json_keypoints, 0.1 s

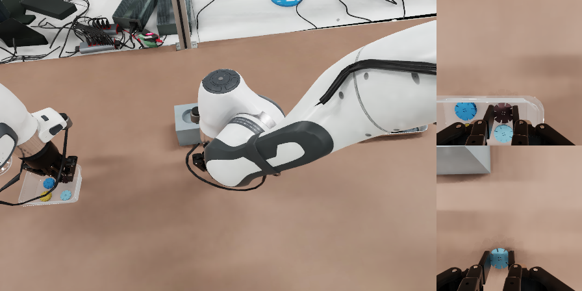R 446 -54 28, -2 6 -100, 2 -100 -6, 28. L 486 369 32, 0 -1 -100, -7 -100 1, 27. Camera 57 -42 799, 52 -2 -85, -11 -99 -4
{"right": {"points": [448.1, -60.4, 148.0, 445.2, -29.9, 29.5, 446.1, -77.5, 26.8]}, "left": {"points": [485.7, 369.4, 152.0, 484.1, 345.2, 32.2, 487.3, 392.2, 31.9]}}

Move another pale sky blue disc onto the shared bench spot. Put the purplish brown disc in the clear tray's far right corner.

{"right": {"points": [450.3, -57.5, 141.9, 450.2, -30.0, 22.7, 450.8, -78.2, 21.3]}, "left": {"points": [482.7, 370.1, 146.4, 481.8, 355.5, 26.5, 484.3, 384.0, 26.4]}}
